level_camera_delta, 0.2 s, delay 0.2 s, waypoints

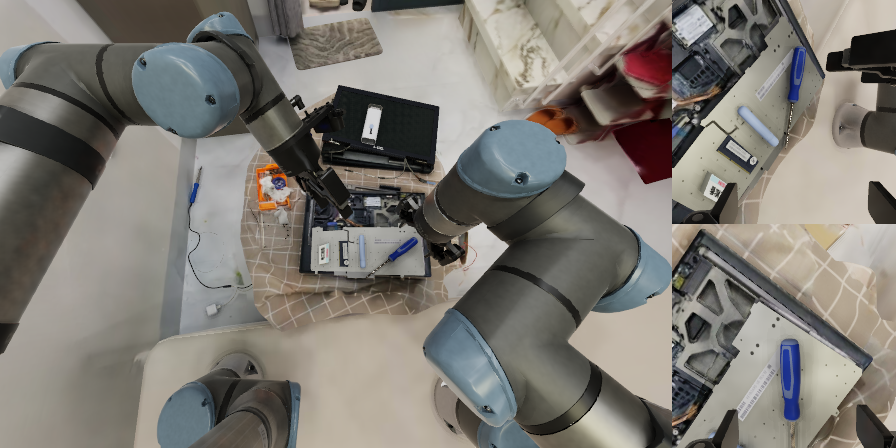R 161 499 130, 0 100 0, 58 0 -82, 79. L -11 434 173, 48 74 -47, 53 -67 -52, 88. Camera 628, -3 95 32, 100 3 0

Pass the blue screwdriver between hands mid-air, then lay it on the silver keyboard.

R499499500500500500508 L500500500500500499499
